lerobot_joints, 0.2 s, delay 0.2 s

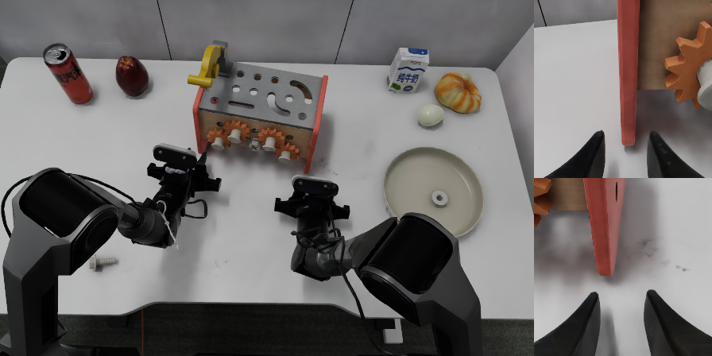R joints 53 124 -44 66 -50 -18, 355 -109 25, 84 -6 -54, -8 -100 0, 27. L joints -32 122 -39 -24 -55 6, 409 135 41, 88 -17 -44, -20 -98 0, 26. Camera -2 -5 851, 41 -1 -91, 3 -100 3
{"right_j1.pos": 52.7, "right_j2.pos": 123.7, "right_j3.pos": -44.1, "right_j4.pos": 66.3, "right_j5.pos": -49.8, "right_j6.pos": -17.7, "right_grip.pos": 27, "left_j1.pos": -32.2, "left_j2.pos": 121.8, "left_j3.pos": -39.3, "left_j4.pos": -23.5, "left_j5.pos": -54.7, "left_j6.pos": 6.1, "left_grip.pos": 26}

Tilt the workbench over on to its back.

{"right_j1.pos": 54.8, "right_j2.pos": 126.7, "right_j3.pos": -48.5, "right_j4.pos": 68.2, "right_j5.pos": -57.1, "right_j6.pos": -20.6, "right_grip.pos": 28, "left_j1.pos": -32.6, "left_j2.pos": 122.0, "left_j3.pos": -39.4, "left_j4.pos": -24.1, "left_j5.pos": -55.1, "left_j6.pos": 6.4, "left_grip.pos": 25}
